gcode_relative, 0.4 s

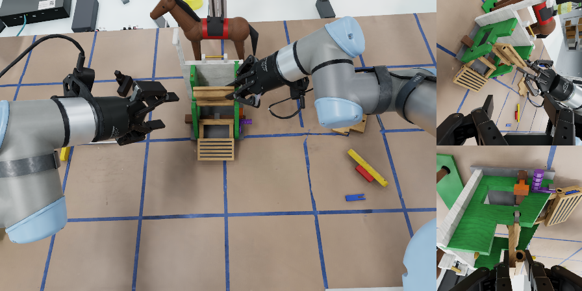R 599 -29 177, 13 70 -70, -99 4 -15, 23. L 481 106 289, 46 -62 -64, 37 -52 77, 71. Camera 175 -20 791, 40 4 -91, -2 -100 -5

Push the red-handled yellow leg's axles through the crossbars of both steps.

T1 G91 G1 X-7.4 Y-0.2 Z-1.7 A-0.2 B-6.4 C0.1 S0.0
T2 G91 G1 X0.0 Y0.0 Z0.0 A0.0 B0.0 C0.0 S71.3
